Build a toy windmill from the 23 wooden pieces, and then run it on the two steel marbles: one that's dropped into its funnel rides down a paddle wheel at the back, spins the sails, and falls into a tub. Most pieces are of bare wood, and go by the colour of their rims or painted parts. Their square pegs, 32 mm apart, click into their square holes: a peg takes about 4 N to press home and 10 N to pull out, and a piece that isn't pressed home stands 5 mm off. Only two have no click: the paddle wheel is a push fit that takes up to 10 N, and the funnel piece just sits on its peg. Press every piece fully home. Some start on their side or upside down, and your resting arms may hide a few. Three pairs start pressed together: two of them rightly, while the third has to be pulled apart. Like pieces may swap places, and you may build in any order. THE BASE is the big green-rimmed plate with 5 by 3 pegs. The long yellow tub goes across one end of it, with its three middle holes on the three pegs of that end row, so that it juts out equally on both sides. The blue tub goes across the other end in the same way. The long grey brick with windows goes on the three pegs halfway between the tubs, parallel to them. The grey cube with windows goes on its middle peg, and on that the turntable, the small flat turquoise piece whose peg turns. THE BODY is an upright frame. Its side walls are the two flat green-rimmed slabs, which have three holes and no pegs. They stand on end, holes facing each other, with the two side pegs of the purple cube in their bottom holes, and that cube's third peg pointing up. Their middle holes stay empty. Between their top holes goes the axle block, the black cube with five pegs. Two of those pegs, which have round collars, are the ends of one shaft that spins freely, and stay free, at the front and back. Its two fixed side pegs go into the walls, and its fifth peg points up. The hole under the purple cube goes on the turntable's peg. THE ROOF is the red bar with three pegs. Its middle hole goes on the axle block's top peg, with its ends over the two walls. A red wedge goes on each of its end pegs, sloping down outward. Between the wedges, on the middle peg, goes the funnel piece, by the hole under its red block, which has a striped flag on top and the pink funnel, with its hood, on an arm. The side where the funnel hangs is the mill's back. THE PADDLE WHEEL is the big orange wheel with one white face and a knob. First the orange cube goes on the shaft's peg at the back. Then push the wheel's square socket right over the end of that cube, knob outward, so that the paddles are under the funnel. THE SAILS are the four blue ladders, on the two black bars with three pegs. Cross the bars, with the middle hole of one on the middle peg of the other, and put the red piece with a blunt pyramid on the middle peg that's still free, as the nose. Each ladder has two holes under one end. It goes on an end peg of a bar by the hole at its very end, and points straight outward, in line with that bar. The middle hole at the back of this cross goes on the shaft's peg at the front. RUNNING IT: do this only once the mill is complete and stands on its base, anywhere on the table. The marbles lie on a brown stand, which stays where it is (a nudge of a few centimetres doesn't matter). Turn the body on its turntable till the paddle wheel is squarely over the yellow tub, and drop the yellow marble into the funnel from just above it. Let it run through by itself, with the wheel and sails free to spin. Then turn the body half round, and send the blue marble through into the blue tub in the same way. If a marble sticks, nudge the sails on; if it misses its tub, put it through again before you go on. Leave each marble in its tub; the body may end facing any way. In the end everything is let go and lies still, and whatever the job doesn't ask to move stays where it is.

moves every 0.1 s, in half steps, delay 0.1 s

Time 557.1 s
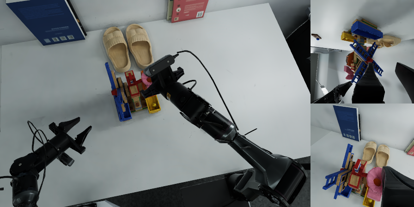C573 R495656324451550571583502556000 L438687289552550569420499560047

R485502502
R489502503
R490500502
R490500502
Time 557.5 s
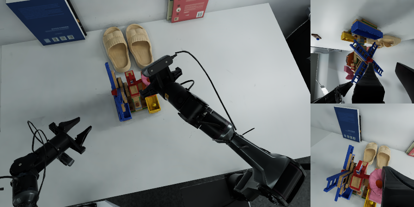C573 R494656324451549571583503556000 L438687289552550569420499560047

R490498502
R493498502
R497498500
hold
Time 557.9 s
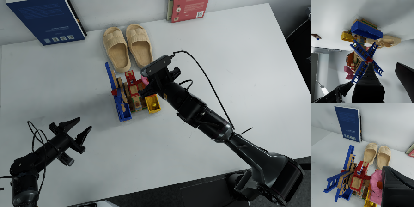C573 R493657325450549572583502556000 L438687289552550569420499560047

hold
R500514500
R500528500
R498538496
